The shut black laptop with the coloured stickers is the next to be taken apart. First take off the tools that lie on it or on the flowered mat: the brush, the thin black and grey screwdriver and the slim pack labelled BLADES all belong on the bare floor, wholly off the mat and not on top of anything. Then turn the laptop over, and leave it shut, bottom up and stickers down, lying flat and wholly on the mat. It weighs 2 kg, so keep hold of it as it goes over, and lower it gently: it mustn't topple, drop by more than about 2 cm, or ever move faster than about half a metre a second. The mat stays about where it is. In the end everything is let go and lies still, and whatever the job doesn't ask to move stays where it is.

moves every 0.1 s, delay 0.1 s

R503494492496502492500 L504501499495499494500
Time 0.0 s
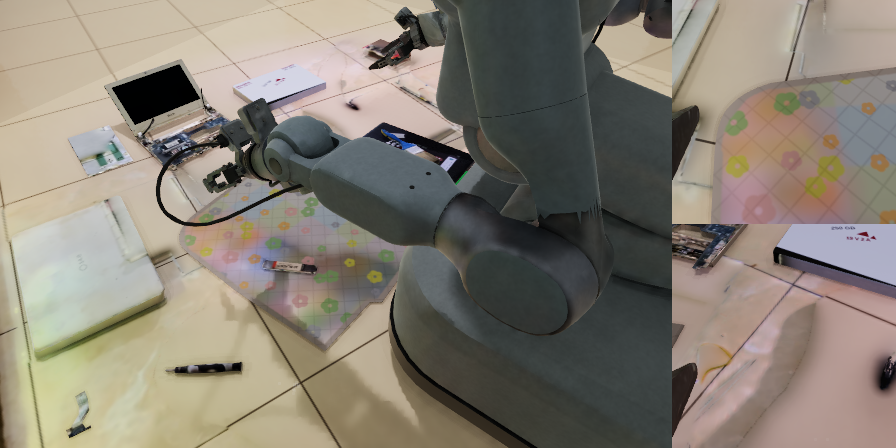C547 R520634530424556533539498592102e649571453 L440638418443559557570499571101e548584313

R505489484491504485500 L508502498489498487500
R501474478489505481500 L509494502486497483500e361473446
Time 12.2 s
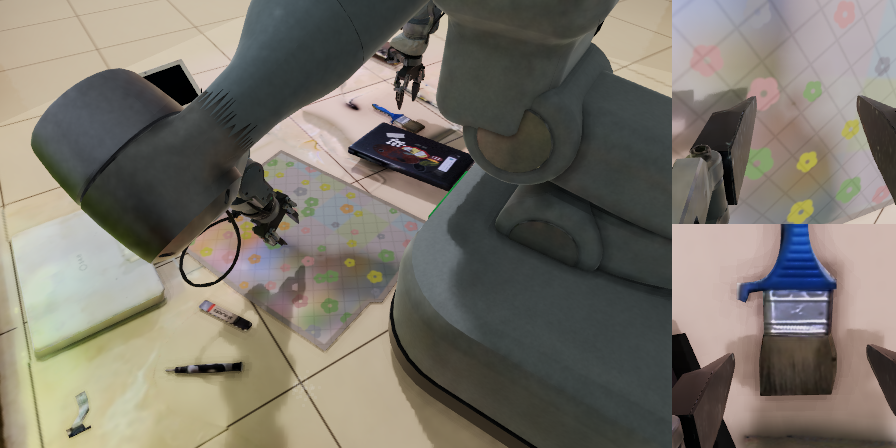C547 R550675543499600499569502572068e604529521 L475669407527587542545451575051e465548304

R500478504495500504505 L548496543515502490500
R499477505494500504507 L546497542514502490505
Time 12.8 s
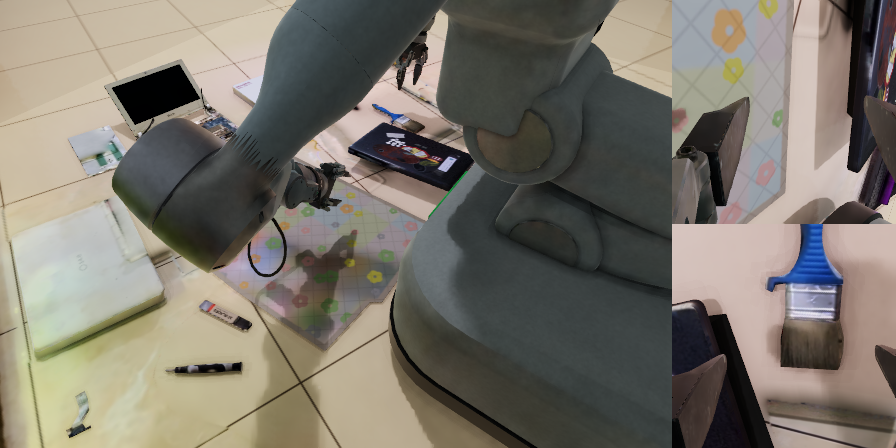C547 R549661545490598486567517572076e607518523 L504663436544561566533420551057e469563314

R502478509496501503500 L546499542514502490500
R501481507496500503500e489479503 L541503538513501491500
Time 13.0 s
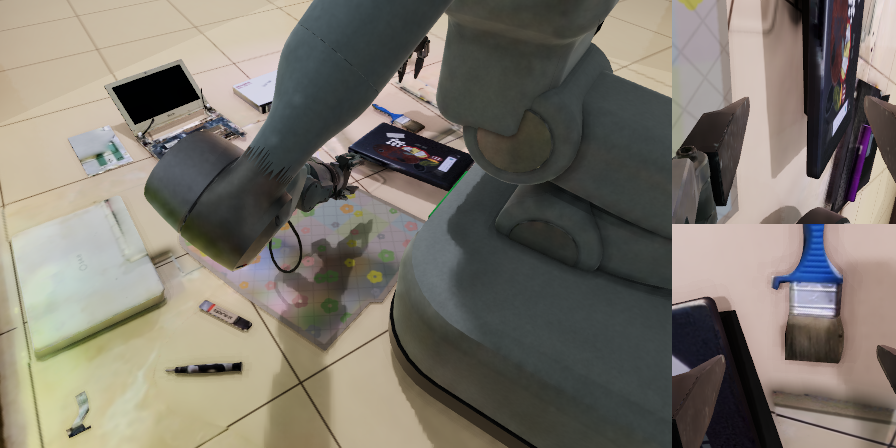C547 R549657546487598483567521571077e606514523 L514661446550549572528413540057e472569320

R501483508496500503500 L538508534512501492500
R501485507497500502500 L529518528506501496500
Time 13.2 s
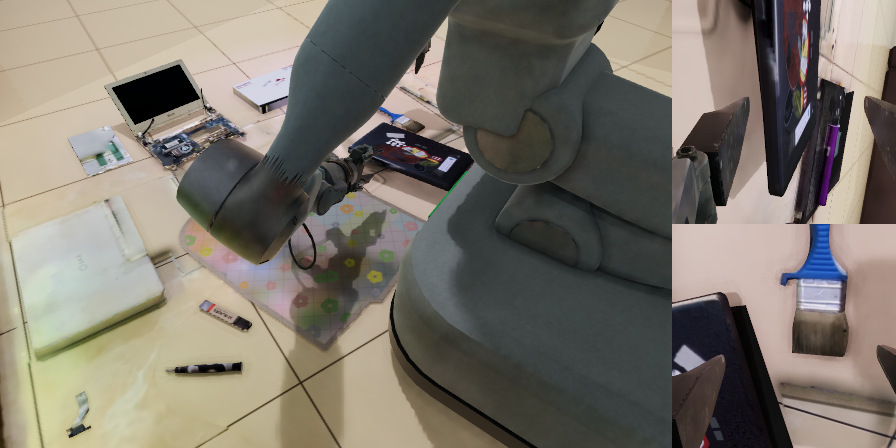C547 R549653547485597479567526570077e604510524 L522661455553538576522407530057e476576327

R502488507498500501500e492488501 L523525524
R500490504498500501500 L516525519
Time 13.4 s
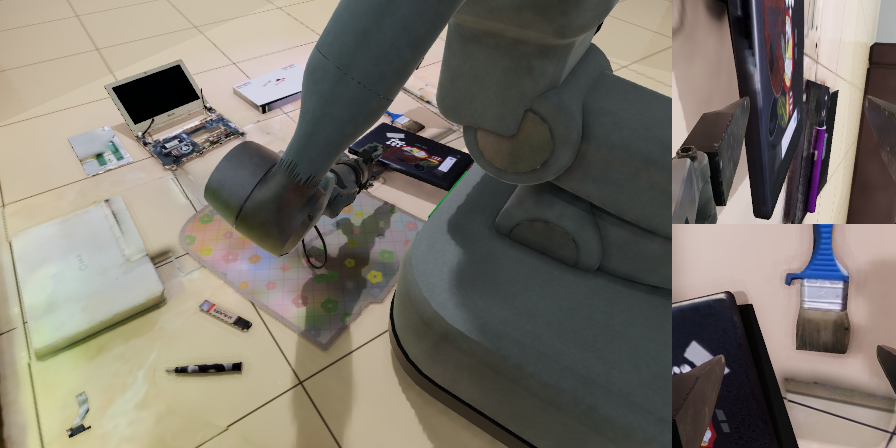C547 R549650548483596477567528569077e603508524 L528664461555534577520406527057e479581334

R500492504499500501500 L514525515
R501496503 L507518506
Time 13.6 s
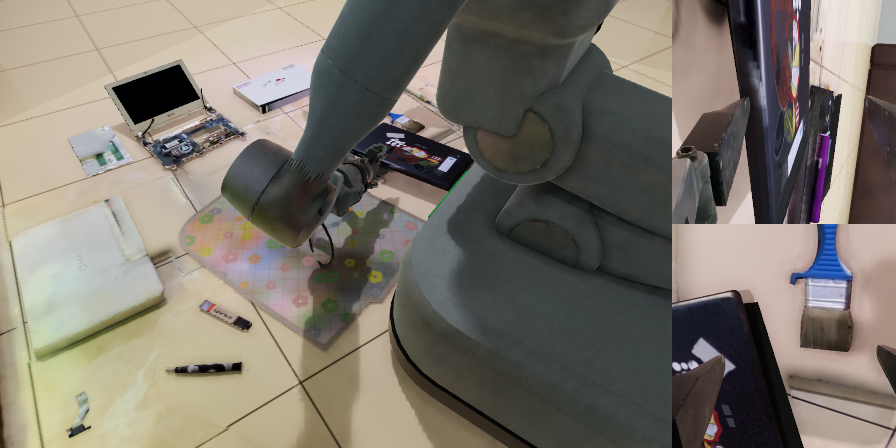C547 R549648548482595476566530569077e602506524 L531668466555534577520406527057e482583339

R501498502e494495501 L503509499
Re494496501 L501504497
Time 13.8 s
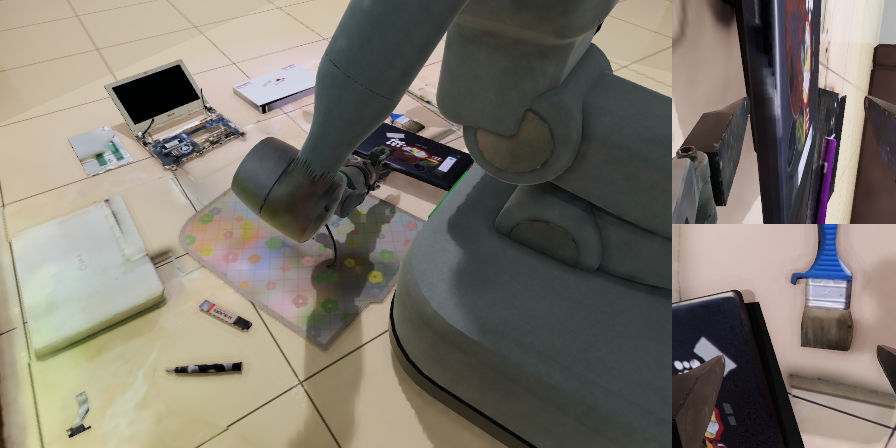C547 R549648548482595475566530569077e602506524 L532670467554534577520406527057e483585342

L502502497
L502502497
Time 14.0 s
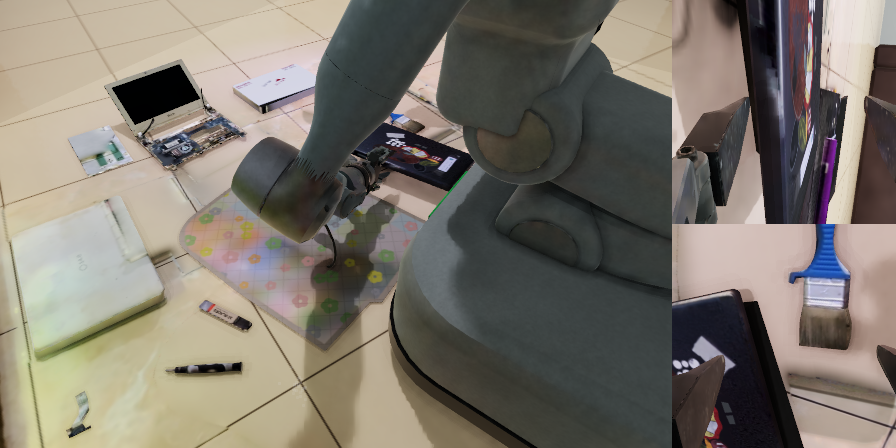C547 R550648549482595475566530569077e601505524 L532671467554534577520406527057e483585342

L502502497
L501502498
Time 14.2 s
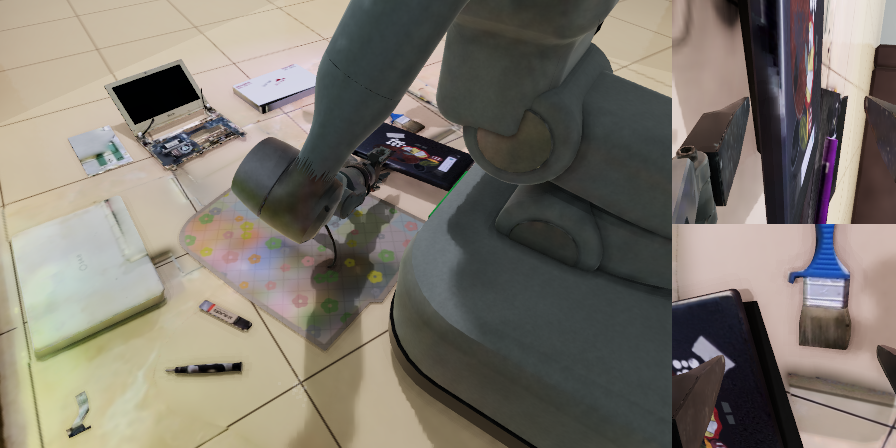C547 R550648549482595475566530569077e601505524 L532671467554534577520406528057e483585341

hold
hold
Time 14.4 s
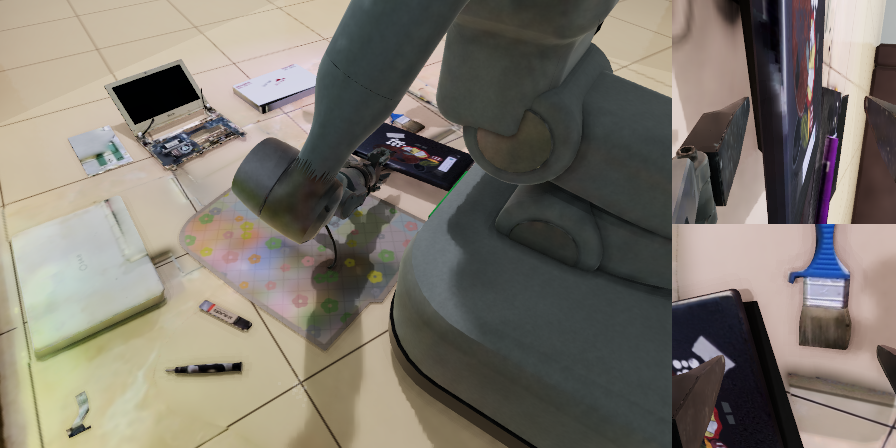C547 R550648549482595476566530569077e601505524 L532671466555534576520406528057e484585341

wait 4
L503504503
L505509507500499499500
L509509513
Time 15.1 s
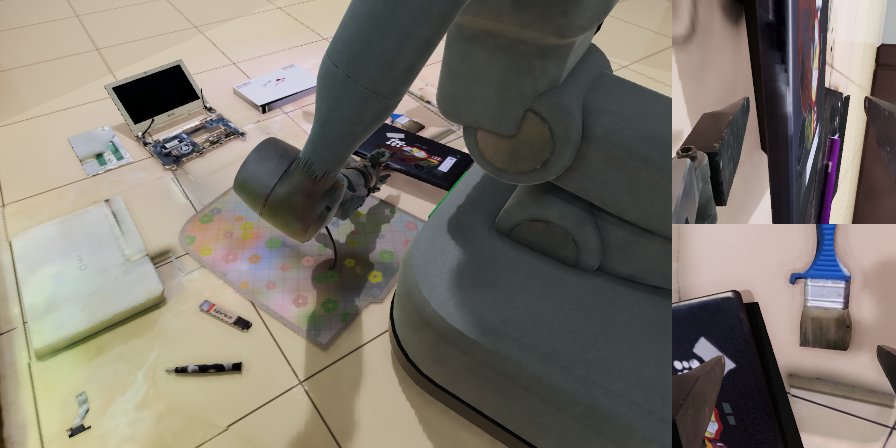C547 R549647549482595476566530569077e601505524 L533672467554534577520406528057e484585343

L511510517
L513509520
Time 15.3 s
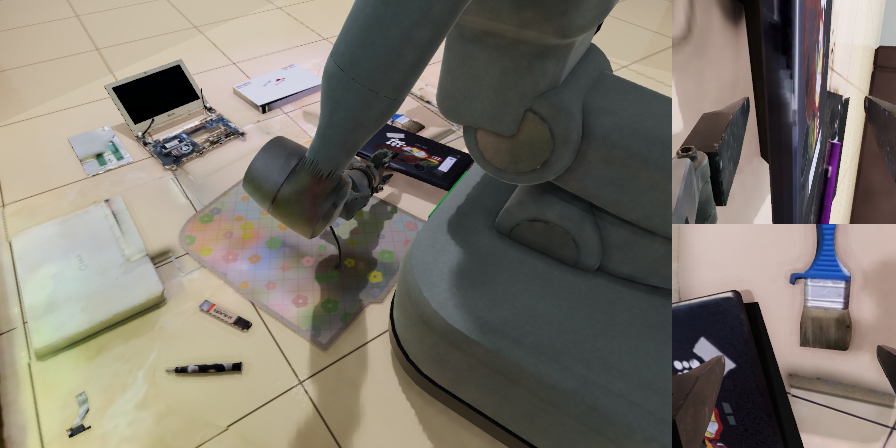C547 R549647549482595476566530569077e601505524 L535674470554534577519406528057e486587346

L514510521
L511509519
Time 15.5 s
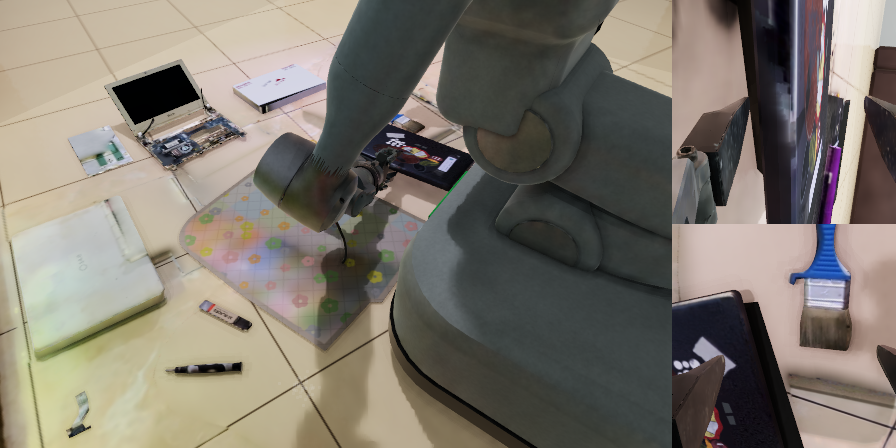C547 R549648549482595476566530569077e601505524 L538676474554534577519406528057e489589350

L509508517
L505506512
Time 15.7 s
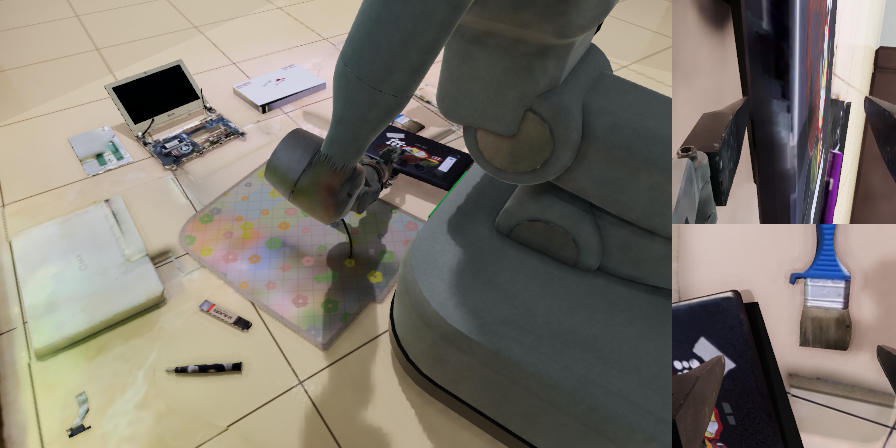C547 R549648549482595476566530569077e600505524 L541678477554534577519406528057e491590354

L503504509
L499502505500500501488
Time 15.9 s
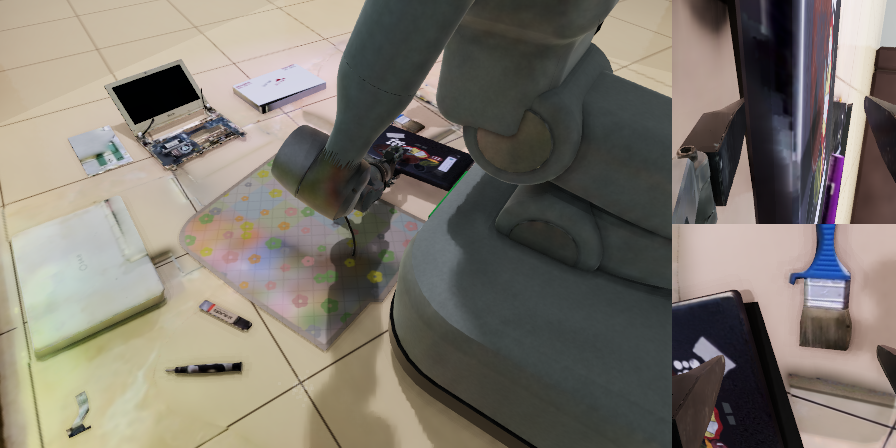C547 R549648549482595476566530569077e600505524 L543679479554534577519406528057e493590357

L498500503499500501488
L497499501500500501460
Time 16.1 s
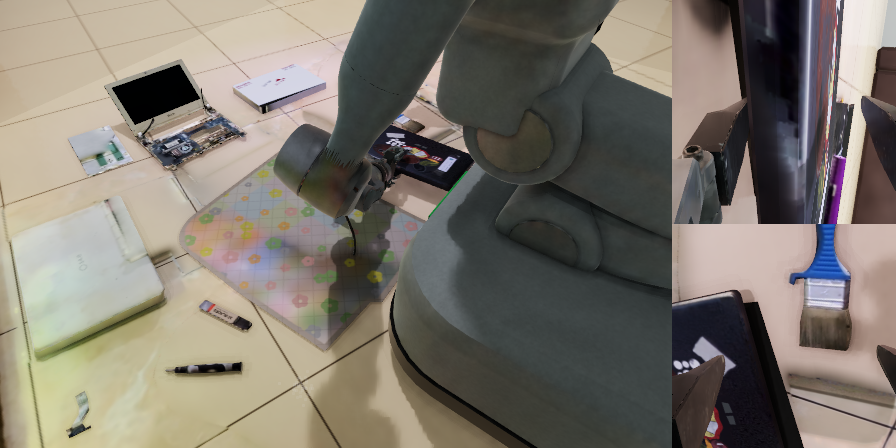C547 R549648549482595476566530569077e600505524 L543679480554534577519406529051e493590357

L497498501501500500460
L497498501501500500463
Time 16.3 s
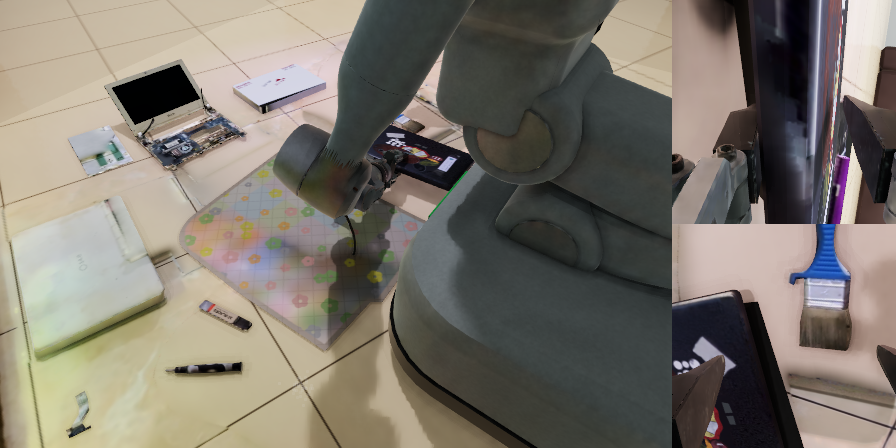C547 R549648549482595476566530569077e600505524 L543680479554535576520406529033e493590357

L497499502500500500472
L497498502500500500472
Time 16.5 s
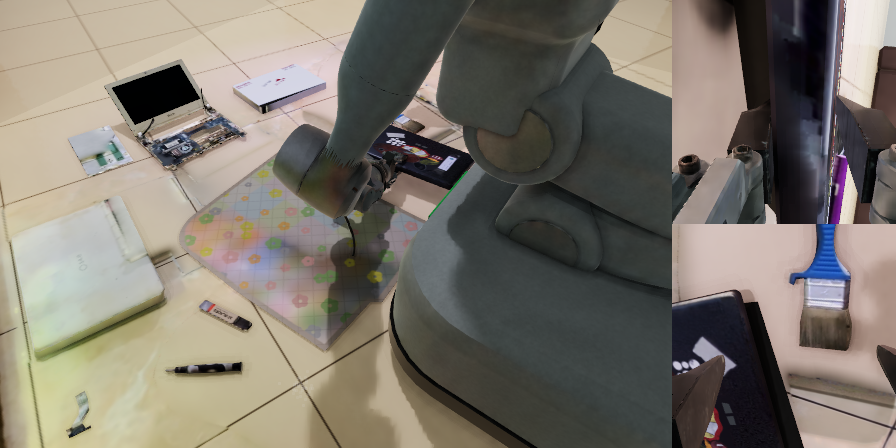C547 R549648549482595476566530569077e600505524 L543680479554534577520406528028e493590357

L497498502501500500472
L497498502
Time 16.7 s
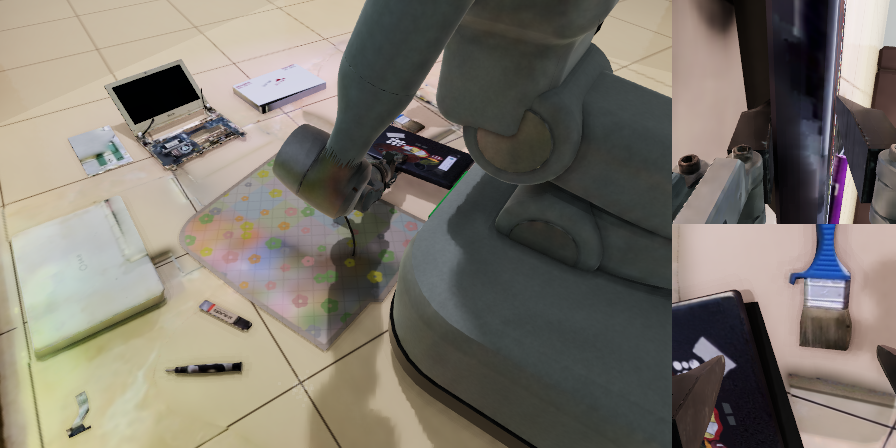C547 R549648549482595476566530569077e600505524 L543680479554534577519406528028e493590357

L497499502
L498499502
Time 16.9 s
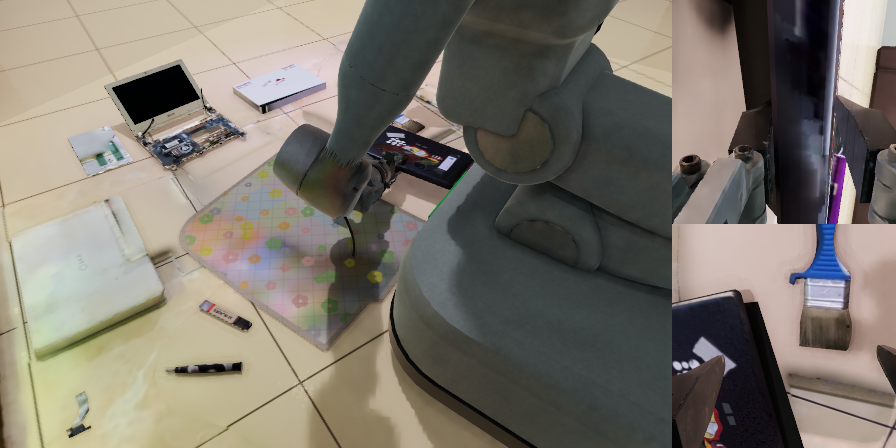C547 R549648549482595476566530569077e600505524 L543679479554534577519406528028e493590357

L498499502
L498499502
L498499502
L498499502
L498499502
L498499502
L499495502
L499490503
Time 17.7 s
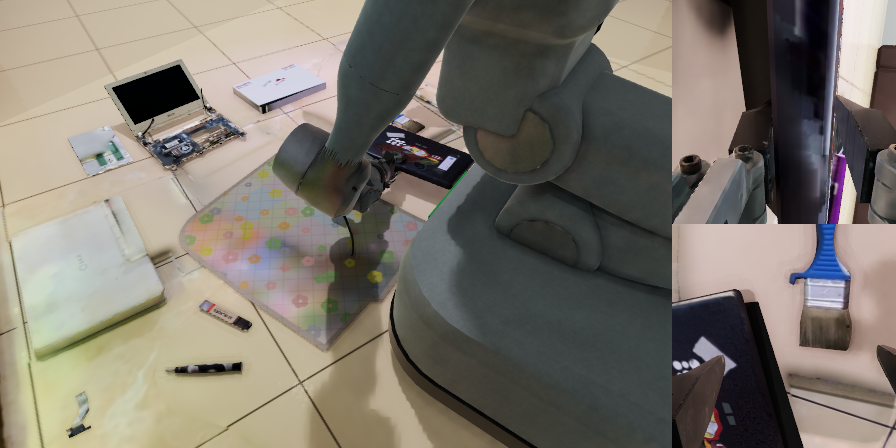C547 R549648549482595476566530569077e600505524 L542679479555534576520406528028e493590357

L500484505
L501480506
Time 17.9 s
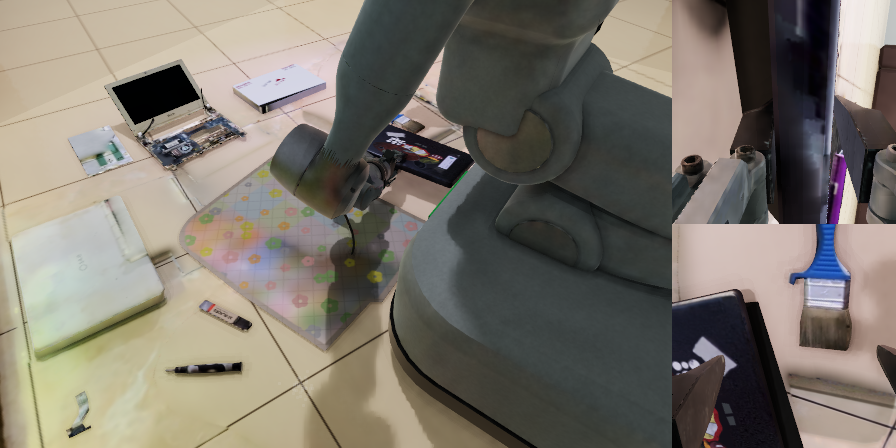C547 R549648549482595476566530569077e600505524 L542678480555535576520406528026e492590356

L502477508502499498475
L504475510502499498477
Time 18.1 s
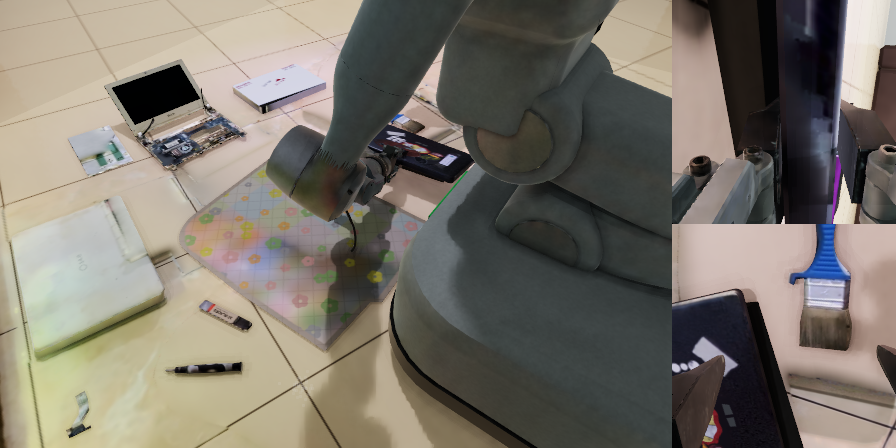C547 R549648549482595476566530569077e600505524 L543675481554535576520406528021e491590355

L505475510497500502481
L506472511493500505483
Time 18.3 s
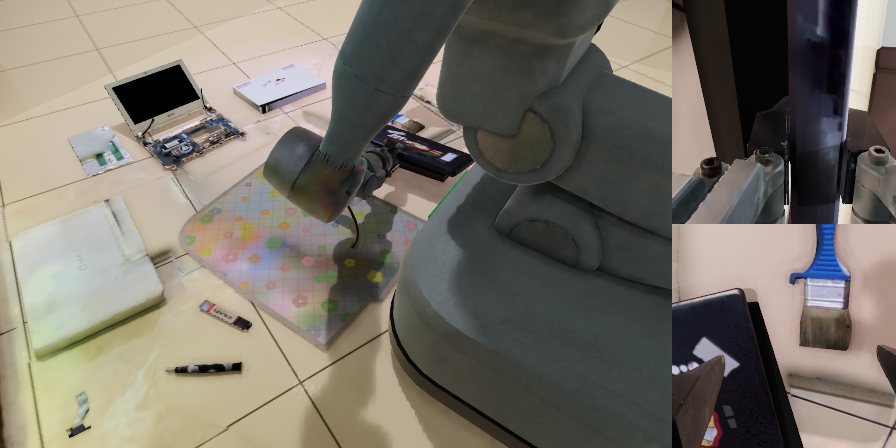C547 R549648549482595476566530569077e600505524 L543672482554536576521407530017e490589353

L508468514491500507483
L509466515491500508483
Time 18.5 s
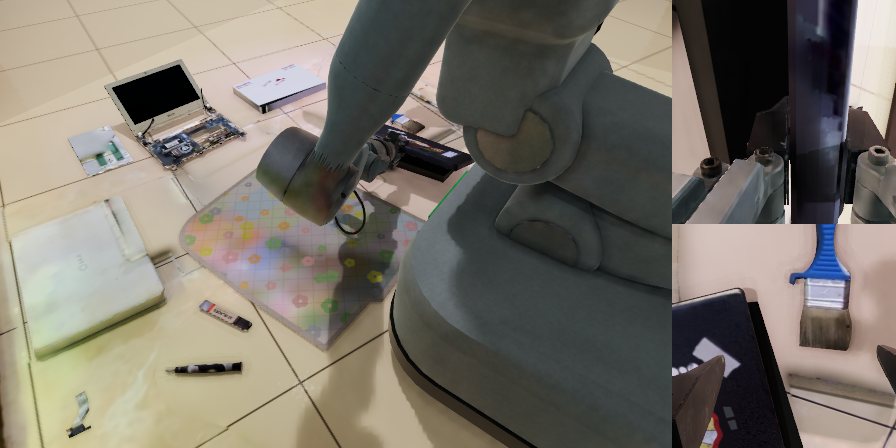C547 R549648549482595476566530569077e600505524 L544669483551546573526411538017e488588352

L511465518491500508490
L512464519491500507490
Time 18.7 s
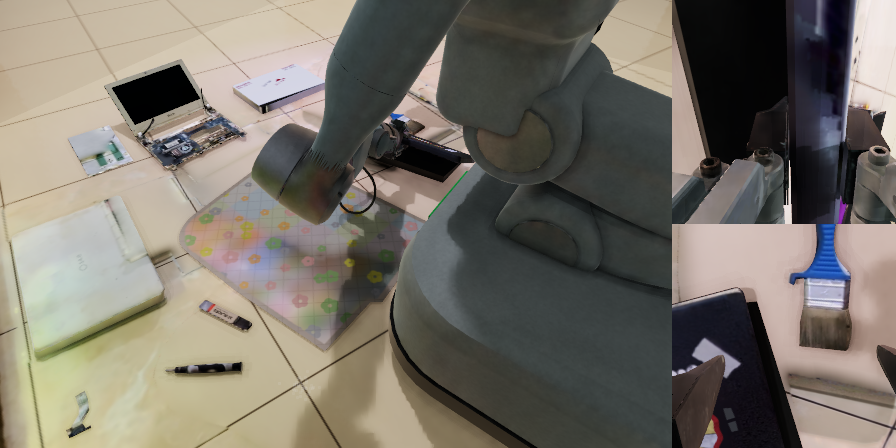C547 R549648549482595476566530569077e600505524 L545666484547556568532417546017e487588353

L514464521492501506490
L514464522493501505490
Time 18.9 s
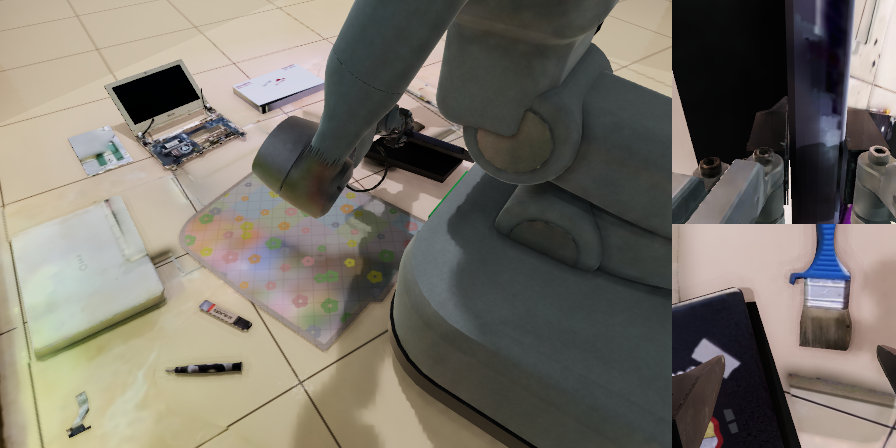C547 R549648549482595476566530569077e600505524 L546663486543566562538425554017e487588356

L514463521494501505490e507501528
L514462520495501505490
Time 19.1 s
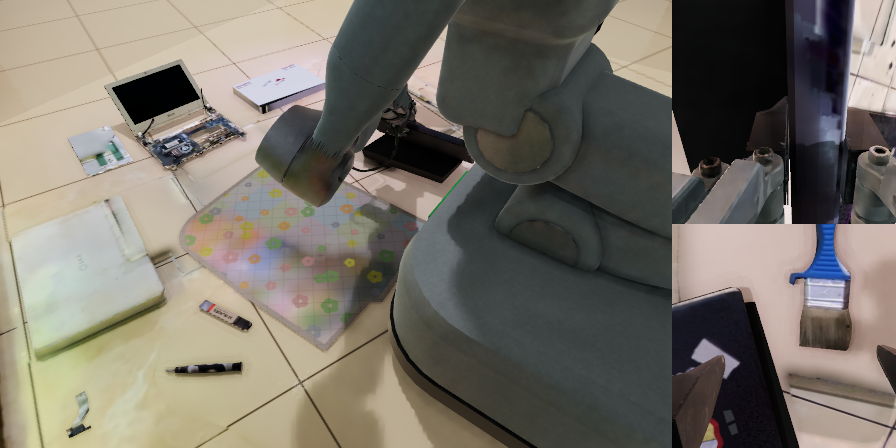C547 R549648549482595476566530569077e600505524 L546660487539574555542432561017e488588361

L512461517496500504490
L511461514496501503490
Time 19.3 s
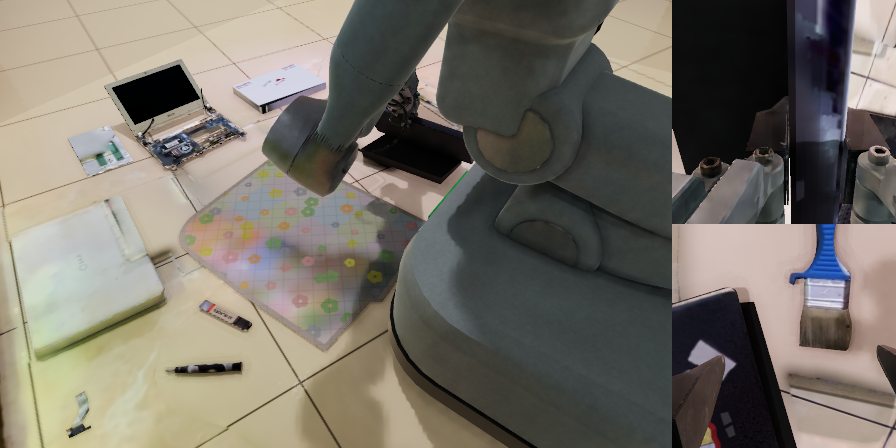C547 R549648549482595476566530569077e600505524 L547657488534580550546440565017e489588366

L509462509496501503490
L507463506496501503490
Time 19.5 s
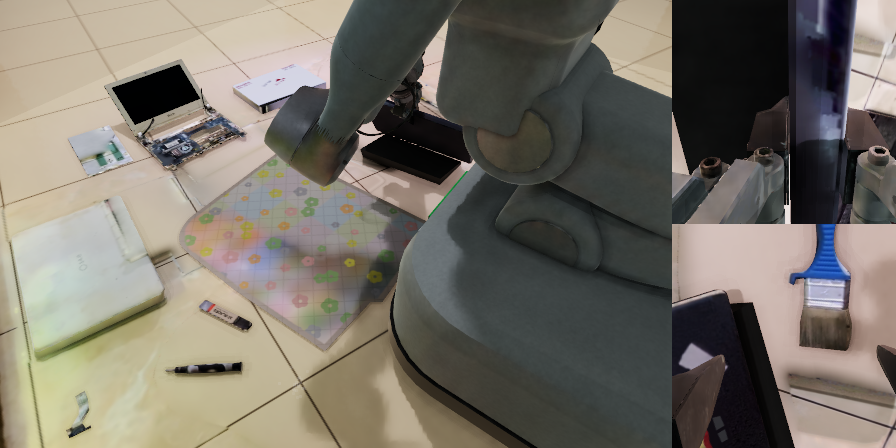C547 R549648549482595476566530569077e600505524 L546654488530584544548446569017e490587370

L504465502496501503490e491490520
L503465500497501503490e488488519
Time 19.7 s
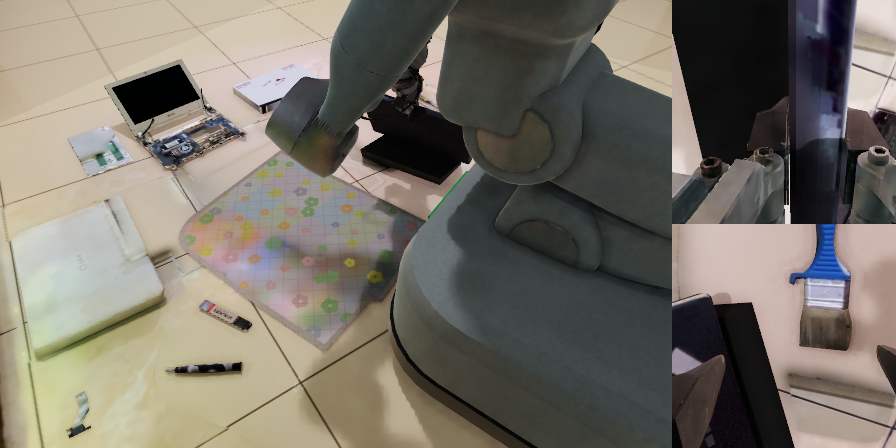C547 R549648549482595476566530569077e600505524 L545651486527588538550453573017e489586374

L501467497498502503490
L503472495498502502490
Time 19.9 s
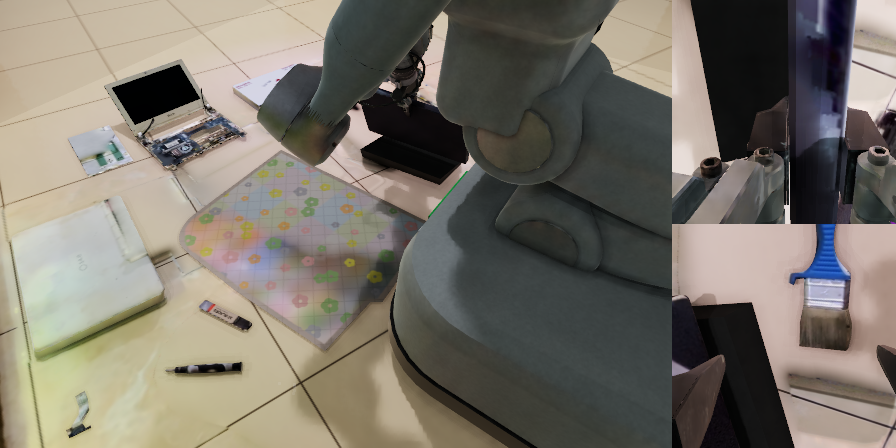C547 R549648549482595476566530569077e600505524 L542647484523591534551459575017e486584377

L506477499
L506479502501502500490e483486511
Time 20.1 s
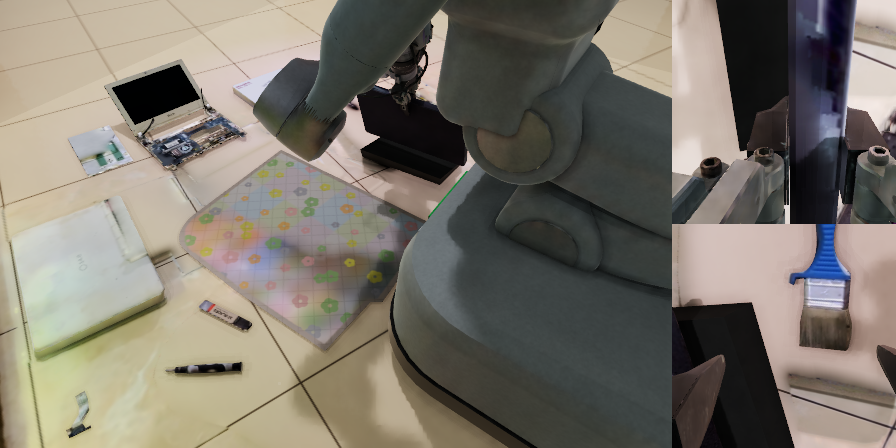C547 R549648549482595476566530569077e600505524 L541645481521593530553463577017e485582378

L505480500501501499490e479483512
L501483500501502501490
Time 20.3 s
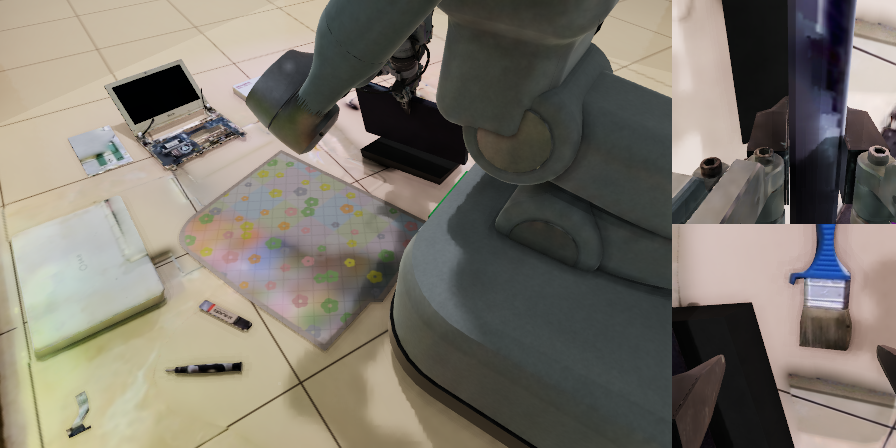C547 R549648549482595476566530569077e600505524 L541643480520594529552465577017e482580380

L502486500
L507486502
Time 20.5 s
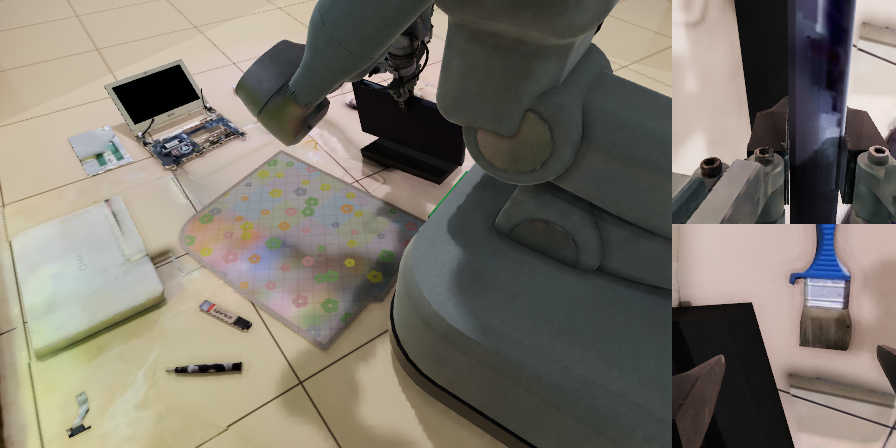C547 R549648549482595476566530569077e600505524 L539642479518594528553467578017e479578381

L509486502502502498490e486485509
L506486501501501499490e482482511
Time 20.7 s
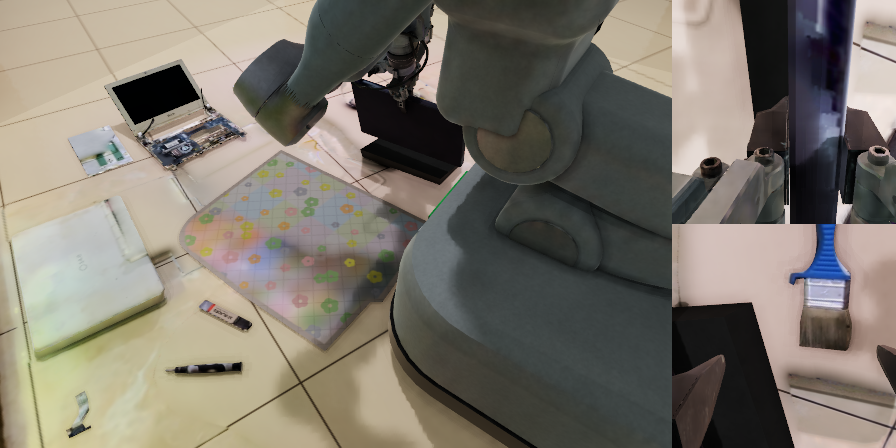C547 R549648549482595476566530569077e600505524 L539642478519594527553467578017e478577381

L502486502
L504488503
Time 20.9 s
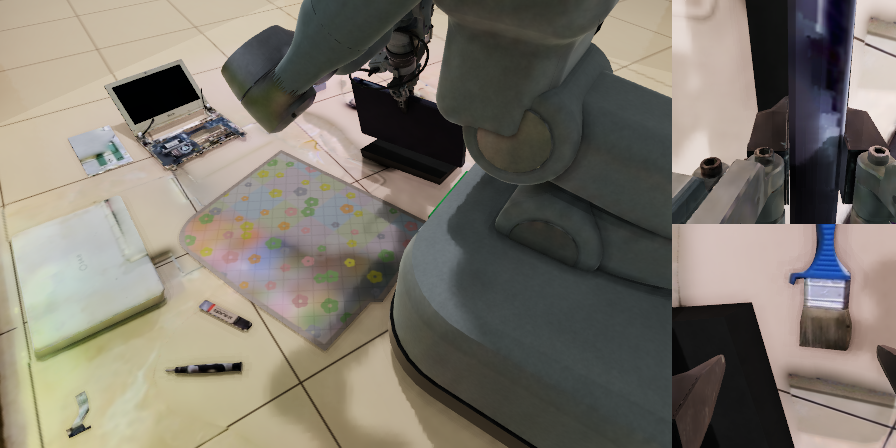C547 R549648549482595476566530569077e600505524 L538641477518595526553468578017e475574382

L508489503502502499490e494492505
L510489504502502499490e495493506
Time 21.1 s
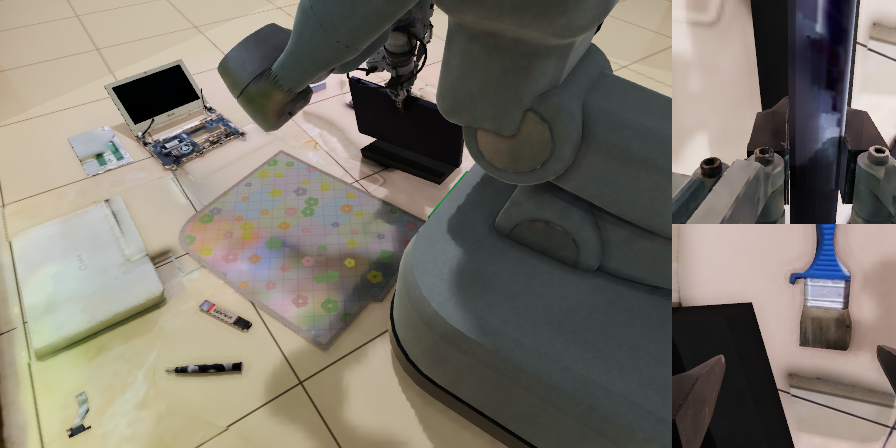C547 R549648549482595476566530569077e600505524 L537641477517595526553469579017e473573382

L509489507503502499490
L510488508504501498490
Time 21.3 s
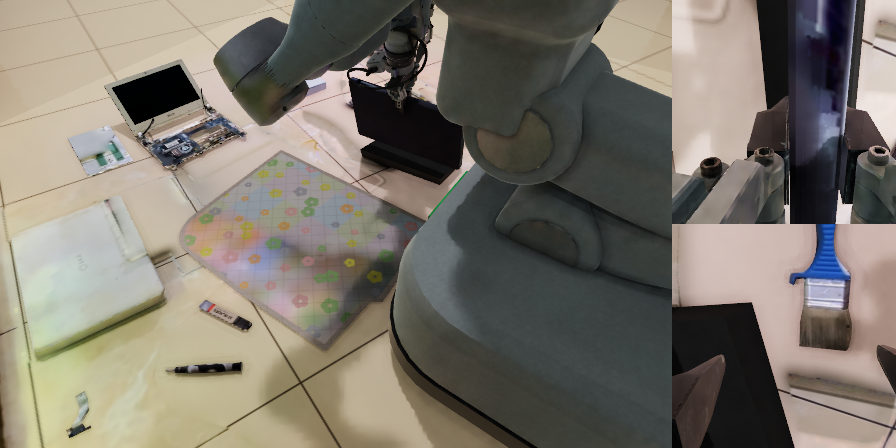C547 R549648549482595476566530569077e600505524 L537641476517595525554470579017e472572383

L511489507503501498490
L508491505502501498490
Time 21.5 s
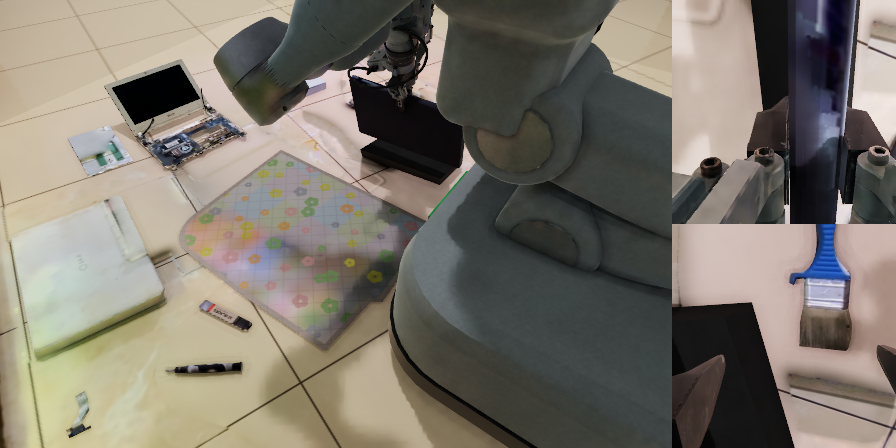C547 R549648549482595476566530569077e600505524 L538640477517595526554468578017e472572383

L504495503
L501498502
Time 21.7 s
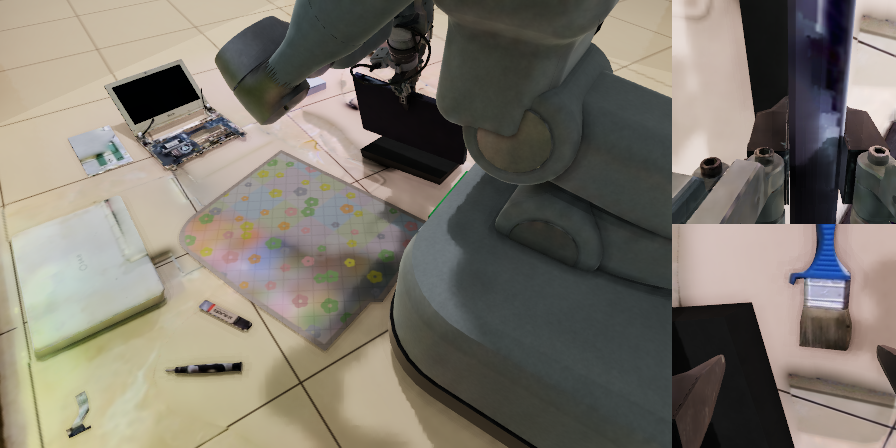C547 R549648549482595476566530569077e600505524 L540639478519594527554467577017e473572384

hold
hold
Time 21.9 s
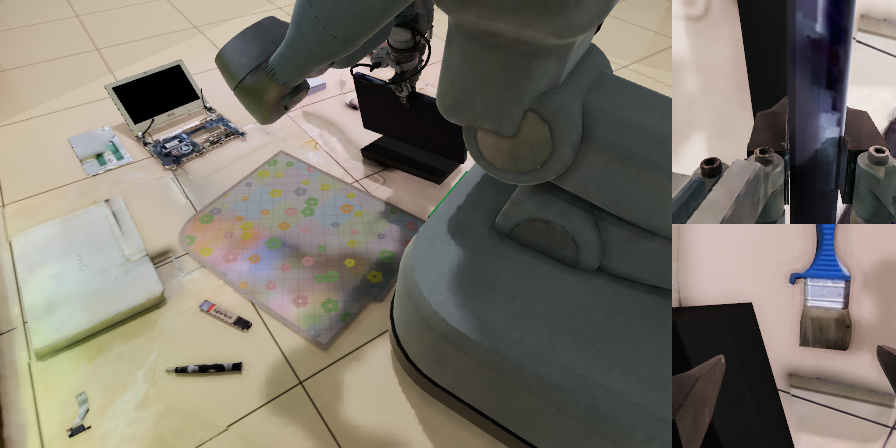C547 R549648549482595476566530569077e600505524 L540638478519594527554467577017e473572384

L498499499500501500490
L496499496499502501490
L491499491497504502490
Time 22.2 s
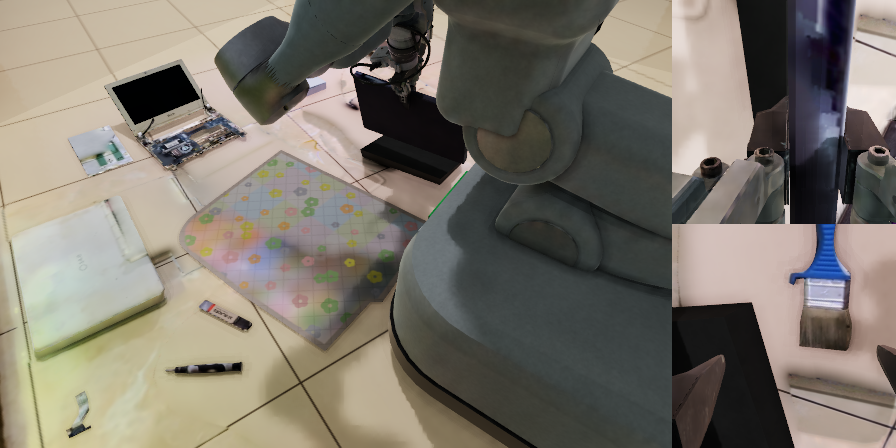C547 R549648549482595476566530569077e600505524 L540638478519594527555467577017e472571384

L487500487495505504490e483479508
L482501483495507505490e478474507
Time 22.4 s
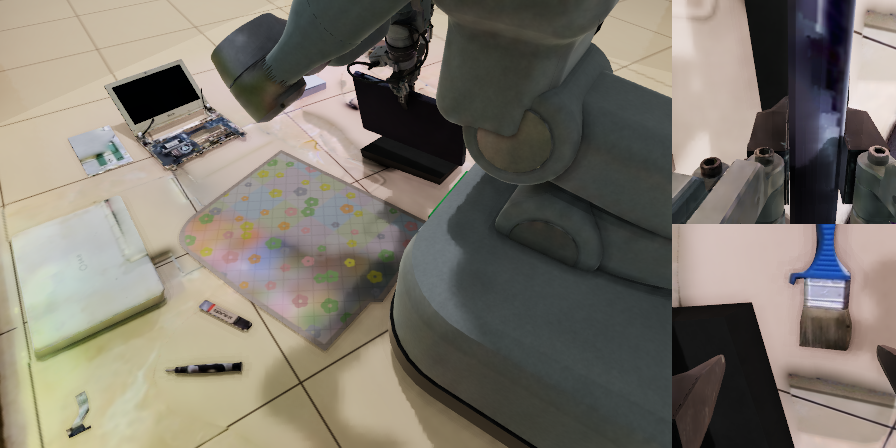C547 R549648549482595476566530569077e600505524 L538638476519595524558469576017e471569384

L478501481495509505490
L477502477495509504490
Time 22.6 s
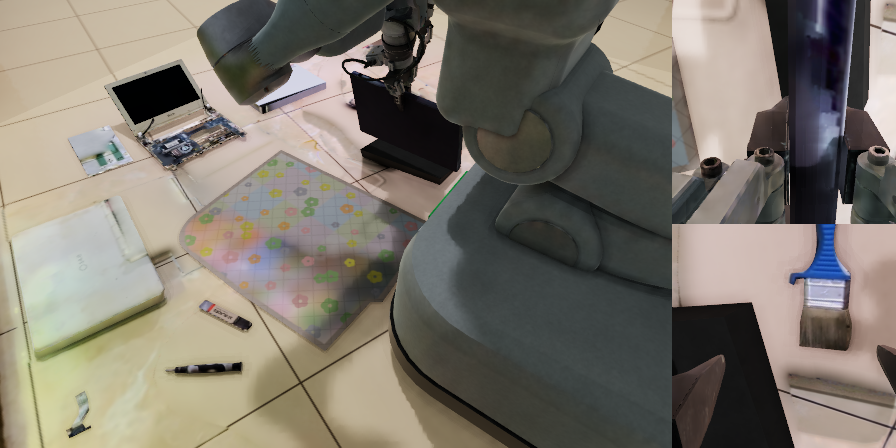C547 R549648549482595476566530569077e600505524 L535637473517596520563473573017e467565386

L478502475496510504490
L478502474496511504490e479475495
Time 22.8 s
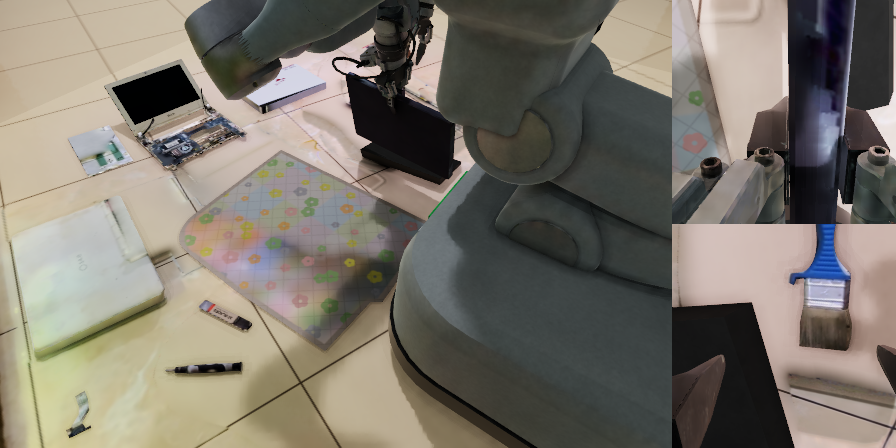C547 R549648549482595476566530569077e600505524 L531637469516597517568477569017e463562384

L478502475496511504490e478472497
L477502476497511505490
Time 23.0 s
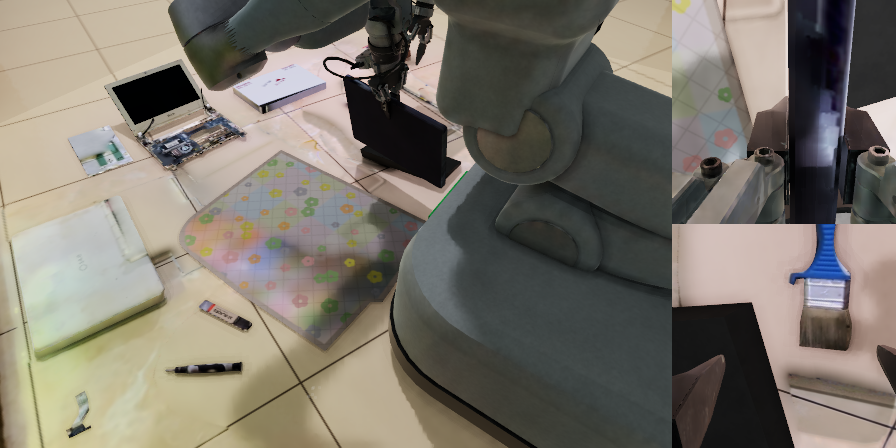C547 R549648549482595476566530569077e600505524 L528637464516598513574479564017e459558383

L476503475497511505490
L478504473497512504490
